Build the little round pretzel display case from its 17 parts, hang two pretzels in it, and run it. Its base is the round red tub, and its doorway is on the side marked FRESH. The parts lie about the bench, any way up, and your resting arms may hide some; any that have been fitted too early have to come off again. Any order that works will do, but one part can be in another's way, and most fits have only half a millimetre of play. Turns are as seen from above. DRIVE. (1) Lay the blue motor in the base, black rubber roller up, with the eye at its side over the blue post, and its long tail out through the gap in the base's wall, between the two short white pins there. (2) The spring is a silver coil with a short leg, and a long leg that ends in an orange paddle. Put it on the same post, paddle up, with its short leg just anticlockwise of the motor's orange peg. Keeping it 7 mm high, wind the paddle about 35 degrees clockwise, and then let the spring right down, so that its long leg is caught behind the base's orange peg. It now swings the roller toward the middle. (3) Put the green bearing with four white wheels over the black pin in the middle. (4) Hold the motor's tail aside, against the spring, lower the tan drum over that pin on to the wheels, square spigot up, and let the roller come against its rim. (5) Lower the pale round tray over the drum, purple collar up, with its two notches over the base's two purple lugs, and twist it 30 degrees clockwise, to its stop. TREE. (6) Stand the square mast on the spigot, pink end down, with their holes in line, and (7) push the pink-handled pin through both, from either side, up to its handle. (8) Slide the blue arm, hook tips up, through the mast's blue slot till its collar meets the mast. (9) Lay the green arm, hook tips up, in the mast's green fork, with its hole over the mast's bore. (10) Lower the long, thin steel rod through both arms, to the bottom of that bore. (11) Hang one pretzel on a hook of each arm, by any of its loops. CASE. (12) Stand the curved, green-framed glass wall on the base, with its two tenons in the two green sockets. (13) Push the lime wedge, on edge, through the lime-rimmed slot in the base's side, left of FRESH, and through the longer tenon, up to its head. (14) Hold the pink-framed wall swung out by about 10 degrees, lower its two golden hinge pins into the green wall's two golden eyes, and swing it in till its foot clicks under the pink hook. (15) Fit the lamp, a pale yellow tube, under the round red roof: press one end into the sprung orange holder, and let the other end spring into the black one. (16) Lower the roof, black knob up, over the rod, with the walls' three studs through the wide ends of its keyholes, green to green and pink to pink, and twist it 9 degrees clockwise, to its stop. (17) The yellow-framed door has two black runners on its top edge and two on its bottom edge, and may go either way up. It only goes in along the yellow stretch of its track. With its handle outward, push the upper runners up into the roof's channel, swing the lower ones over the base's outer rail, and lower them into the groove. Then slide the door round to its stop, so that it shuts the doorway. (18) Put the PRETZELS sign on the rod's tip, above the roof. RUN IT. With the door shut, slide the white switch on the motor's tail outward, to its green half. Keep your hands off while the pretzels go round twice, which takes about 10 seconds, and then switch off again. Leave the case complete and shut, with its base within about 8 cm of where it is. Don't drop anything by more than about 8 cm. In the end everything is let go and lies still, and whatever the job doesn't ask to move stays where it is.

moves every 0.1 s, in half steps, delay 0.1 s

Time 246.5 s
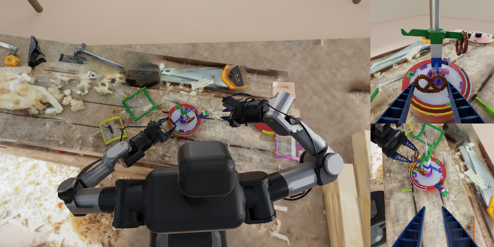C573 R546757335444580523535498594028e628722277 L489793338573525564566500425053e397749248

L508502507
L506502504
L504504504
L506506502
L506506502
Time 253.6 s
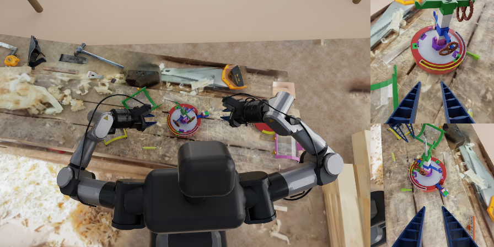C573 R546757335444580523535498594028e628722277 L465791341570567524539492408033e397746263

L448500520491486517500e503496516
L471496514495490510500e503498512
L489498507e502500506
hold
hold
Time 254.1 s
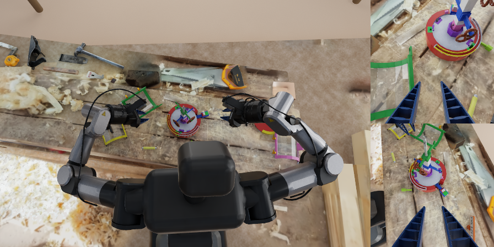C573 R546757335444580523535498594028e628722277 L456791344560576525547491412033e398745266

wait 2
L500502500498500504500e500498506
L504514498495500514500e501492514
L506528494494500524500e500484522
L505536492496500534500e500478528
L498538496499496542500e502472532
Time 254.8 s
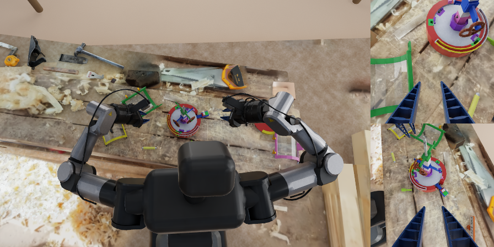C573 R546757335444580523535498594028e628722277 L456795344551583523549494413033e398743269

L494532500505494546500e501466536
L488522505511494545500e503462536
L485510513517492541500e504460534
L485500515521492536500e504460530
L489492515522494528500e502464524
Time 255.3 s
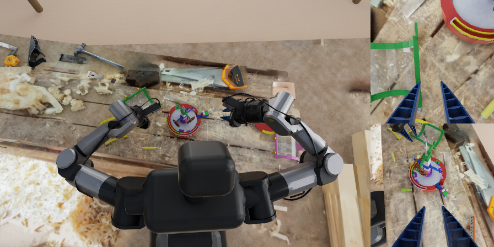C573 R546757335444580523535498594028e628722277 L454801346518593532554518418033e399735277

L491488513521494522500e503468518
L495488512517496515500e501476514
L498492506511500509500e500484506
L496496502506500502500e498492500
hold
